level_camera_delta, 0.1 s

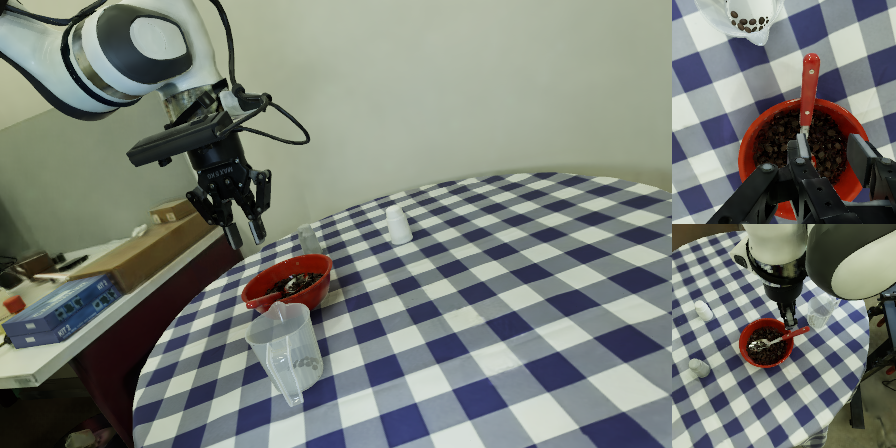R -194 167 578, -4 100 -8, -97 -2 24, 36. Camera 326, -10 31 95, 95 31 0

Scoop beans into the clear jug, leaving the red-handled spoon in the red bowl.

R503501500498501498501
